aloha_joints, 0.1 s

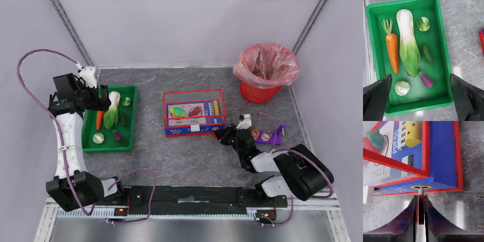R joints 28 80 10 50 3 44, 286 -134 62, 85 39 -35, 8 -76 -65, 7. L joints 19 72 76 -46 18 17, 327 365 258, 76 -9 -64, -13 -99 -1, 81. Camera -159 7 949, 49 3 -87, 1 -100 -3
[0.329, 1.254, 1.320, -0.804, 0.322, 0.302, 1.00, 0.493, 1.404, 0.178, 0.881, 0.061, 0.774, 0.09]

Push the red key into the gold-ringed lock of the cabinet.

[0.329, 1.254, 1.320, -0.804, 0.322, 0.302, 1.00, 0.401, 1.574, 0.114, 1.183, -0.079, 0.947, 0.00]
